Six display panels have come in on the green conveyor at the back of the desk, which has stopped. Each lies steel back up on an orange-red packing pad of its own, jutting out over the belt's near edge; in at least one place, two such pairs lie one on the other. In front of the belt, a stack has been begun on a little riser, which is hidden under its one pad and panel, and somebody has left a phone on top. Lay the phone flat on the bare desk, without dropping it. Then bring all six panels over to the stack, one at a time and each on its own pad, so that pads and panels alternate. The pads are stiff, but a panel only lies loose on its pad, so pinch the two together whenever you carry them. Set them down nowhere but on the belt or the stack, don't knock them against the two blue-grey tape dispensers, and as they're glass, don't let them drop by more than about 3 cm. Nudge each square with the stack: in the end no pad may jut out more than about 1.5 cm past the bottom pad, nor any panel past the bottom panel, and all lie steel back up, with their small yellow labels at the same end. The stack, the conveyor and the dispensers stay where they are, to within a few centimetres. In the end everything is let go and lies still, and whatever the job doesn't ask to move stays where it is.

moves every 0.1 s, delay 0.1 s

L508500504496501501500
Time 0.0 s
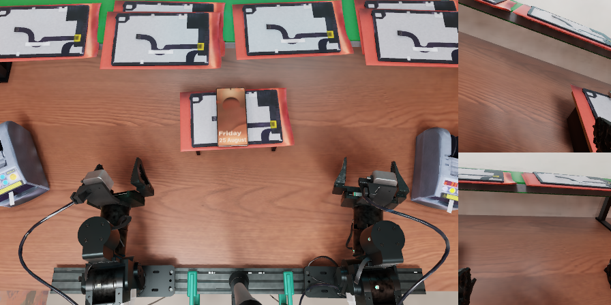C571 R576677305516507598597484485096 L439682306497513599595470507095

L516500508492501502500
L532497515485502503500
L539485521483499505500
L546478528481497506500
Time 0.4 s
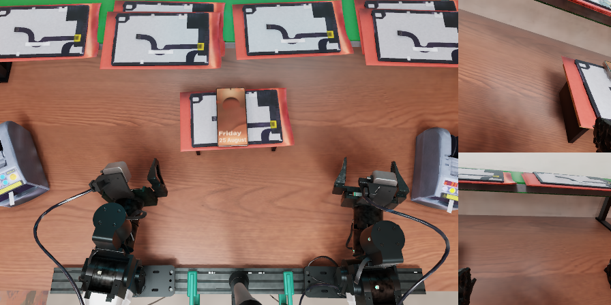C571 R576677305516507598597484485096 L453688309507535593597475502095

L548479533479494507500
L552480536478494506500
L557479538478495504500
L562478538479497502500
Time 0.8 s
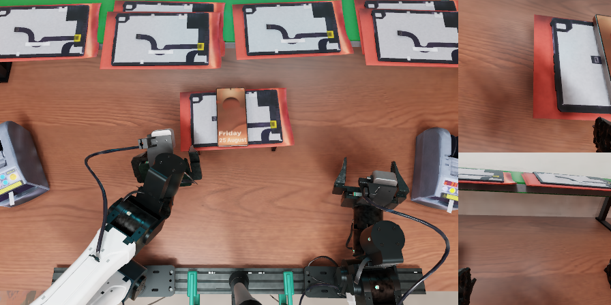C571 R576677305516507598597484485096 L471689318501568574599492507095

L568478539479499501500
L568481537479500500500
L568485534479501498500
L557488527485501496500
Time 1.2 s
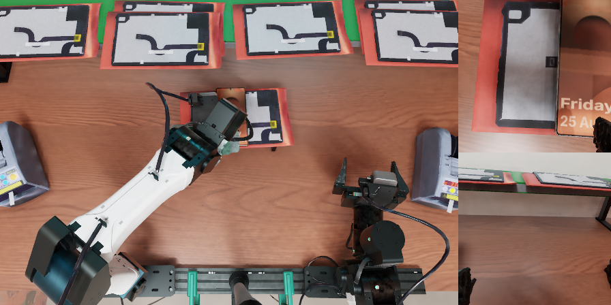C571 R576677305516507598597484485096 L490686328492587549600505508095

L547490521490501495500
L529491511495501495500
L519491507499501495500
L511492503501500496500
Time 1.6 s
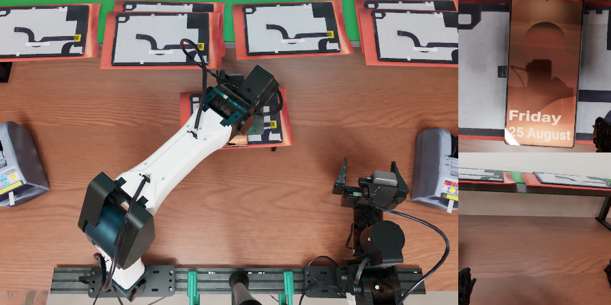C571 R576677305516507598597484485096 L499686333494592540600503506095

L509493503501500497500
L508494503
L508494503
L507495502
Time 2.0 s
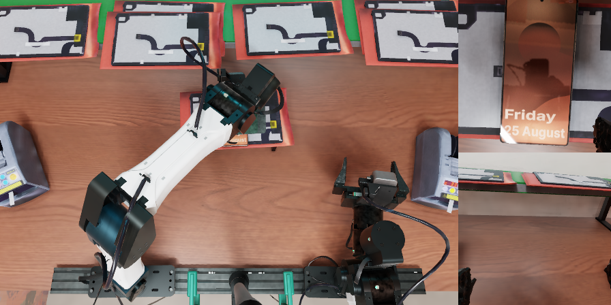C571 R576677305516507598597484485096 L501684333496592540600501507095

L504498501
hold
hold
hold
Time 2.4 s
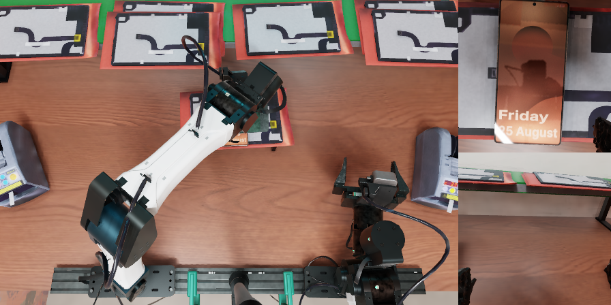C571 R576677305516507598597484485096 L502684334497591540600500507095

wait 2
L498509504501501500500
L497519508501502500500
L493535512499503501500
L487550511496504504500
L485551510496504505500
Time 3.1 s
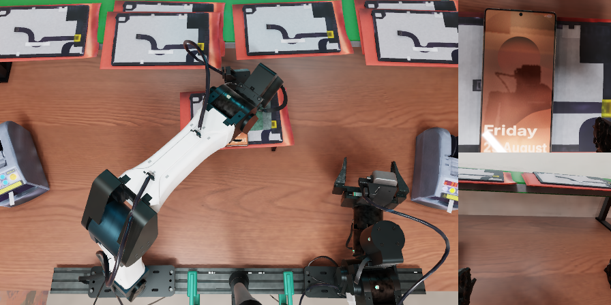C571 R576677305516507598597484485096 L504690338501590544600496505095

L485547507496503505500
L488537503497503504500
L489533502497502503500
L488524499497501503483
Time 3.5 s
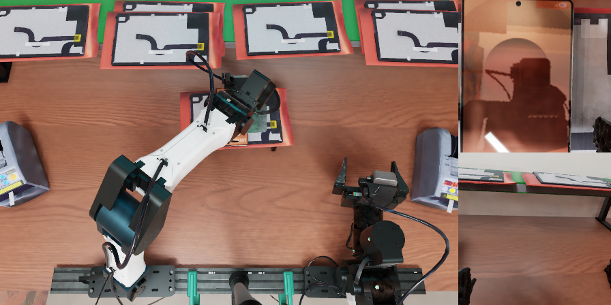C571 R576677305516507598597484485096 L503700341501590543600498503095

L488517498497501503483
L488515496496501503476
L490513495496501503484
L492502496496501503486
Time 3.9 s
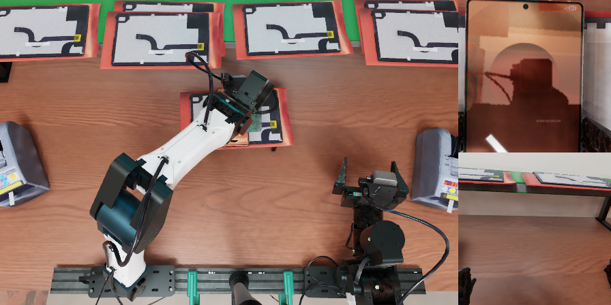C571 R576677305516507598597484485096 L502700342500590544600498503077

L494490498496501503486
L491478499497501502486
L489468503
L468470501503501499490
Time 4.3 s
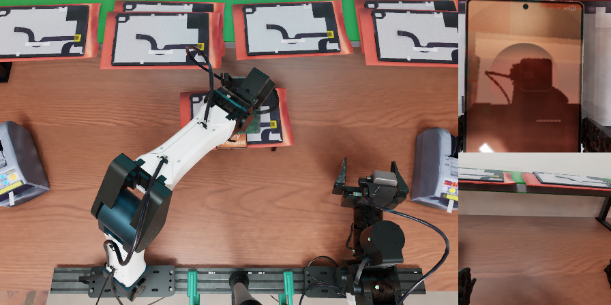C571 R576677305516507598597483485096 L501698338497593537600503502077

L447474498505500498490
R494500509500499505500 L424478487505500498490
R489500518501498510500 L414479481505502499490
R477503536500497521493 L413483478505504500490
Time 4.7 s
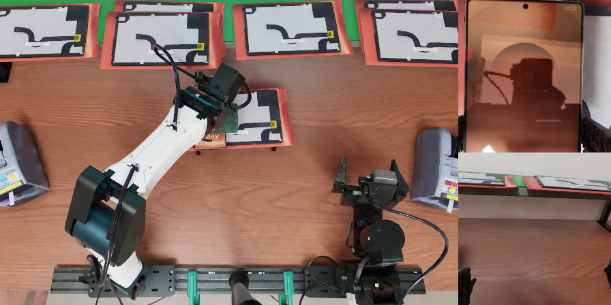C571 R573675308513504599598486487096 L480695336497593537600500507077

R471507548500497530493 L415487477504505500490
R465512559497497537491 L418496475503506501490
R464503565500498542494 L422503476503507501490
R461490570504499546492 L439524479503508501490
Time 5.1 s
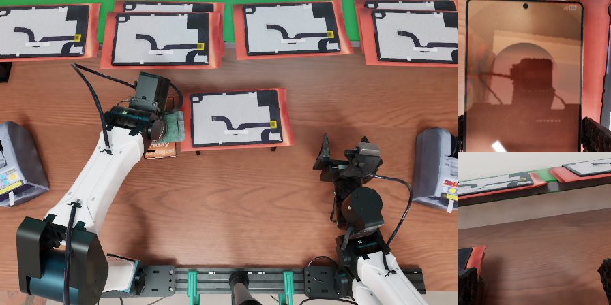C571 R561680326504510599599515494084 L451694329496592538599500510077

R459488571505498548494 L454541482503509501490
R459487568506498548493 L474557484501509500490
R460487565506497547495 L484564485499508500490
R468489550505497538495 L491556488499507500490
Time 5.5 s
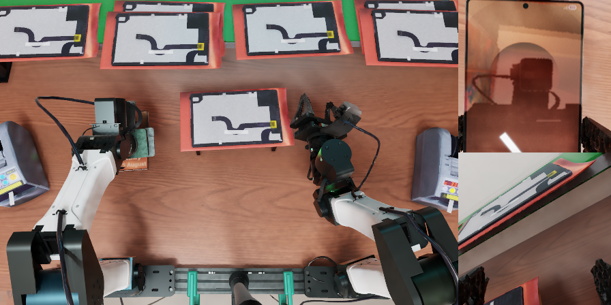C571 R548679349498508600583555497074 L438710327497590543600500507077

R475489538505497531500 L493548486497505500490
R484489521504498521500 L495526489498504500490
R490490512503498513500 L497511493
R493490506503499508500 L498503495
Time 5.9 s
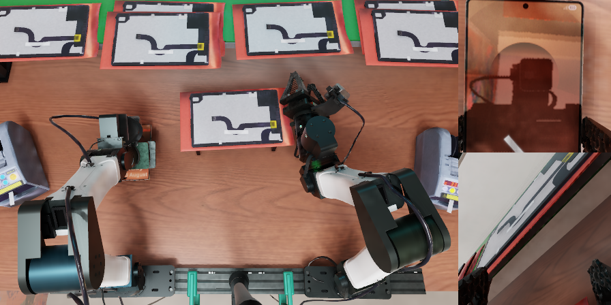C571 R543679357496505600568573498072 L437721324499592539600500504077

R494490505503499505500 L497502496
R494491505503499504500 L497502495
R494491505503499503500 L497502495
R495493504502499502500 L498501496
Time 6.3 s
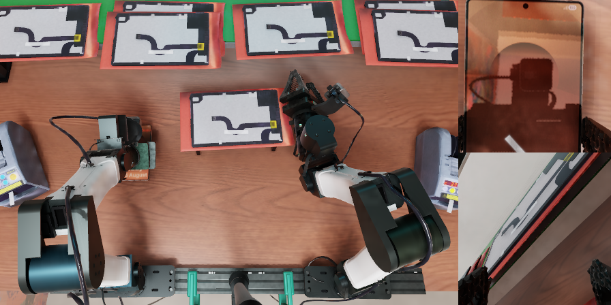C571 R542678358496504600566575500072 L437722324499592539600500503077

R497496502 L499498499
R499498501 L500497501
L500496501
L500496501
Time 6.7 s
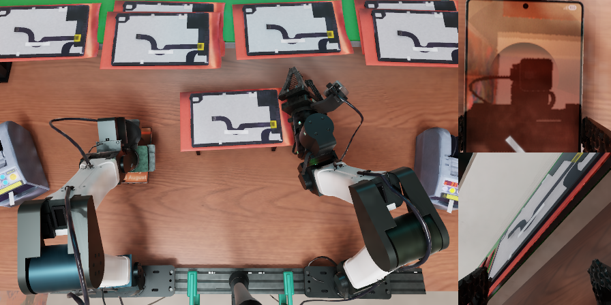C571 R542677359496503600565576501072 L436723323500592539600500502077

L499496501
L499497501
L500498501
hold
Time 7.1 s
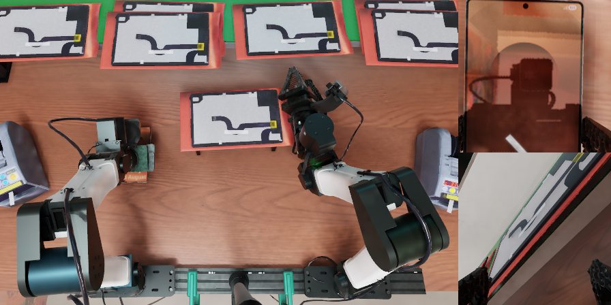C571 R542677359495503600565576501072 L436722323499592540600500502077

hold
R500500506500500510500 L500508500
R499501512499500521500 L500516500
R499502523498500541500 L500521498
R499502530497500557500 L501527494496499499490
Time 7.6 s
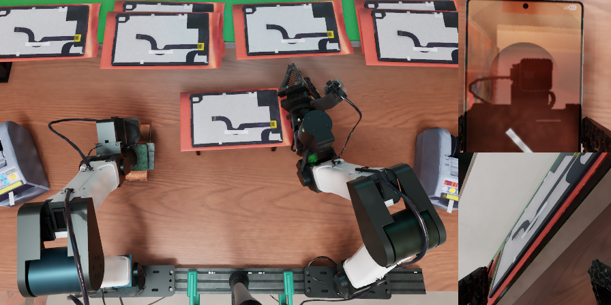C571 R540676362494502600552585502072 L436723325499590544600500502077

R501502536496500554500 L501524492495499499509
R504504539496501544500 L501518494495499499500
R505503536497501528490 L501511495496499499515
R505503533498501516490 L501508496496499499515
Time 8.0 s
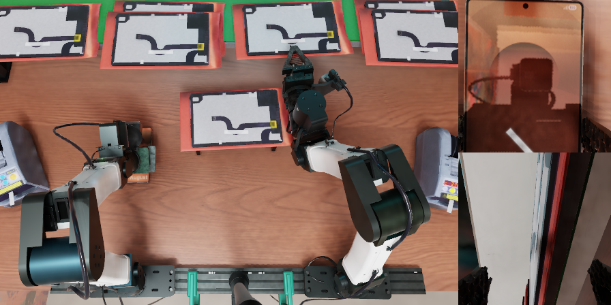C571 R538676375494501600508600499067 L436726324499590543600500502084

R507503520498501508475 L501499496496499499509
R507503510499501503479 L501489496496499499500
R508503503499501501470 L501466500500499500500
R507503503499501500479 L500444508505500500500
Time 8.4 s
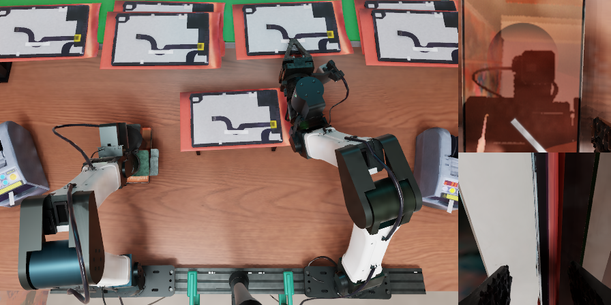C571 R538676380493502600501600499032 L437724320500593537600500502092

R508503501499502500474 L500436512519499501500
R508502500499502500484 L501439511531499501500
R508500499499502500488 L502451501535499501500
R508497497499502499493 L504465489532499500500
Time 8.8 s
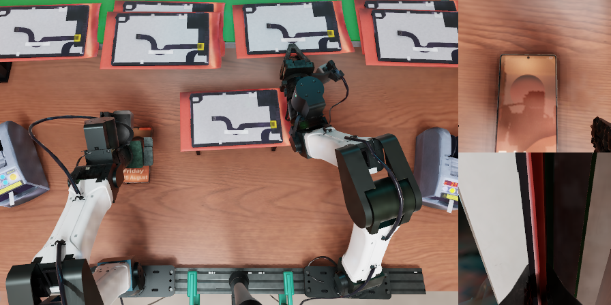C571 R538677380493502600500600498007 L437699326498573569600502501092

R508486497499502499493 L504471488531498499500
R508475498499502499494 L504471489531498498500
R505466490 L504472490531498498500
R503459482502502499494 L505474491529499498500
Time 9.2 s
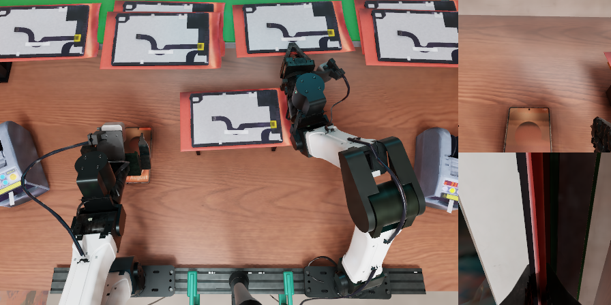C571 R538675379493507600501600493007 L437682323496533594600503503092

R495463460504502499494 L503485493521498498500
R487467440506502500494 L503495495514499498500
R480474425506502500494 L501507498504499497500
R480476421507503500494 L500514499497499497500
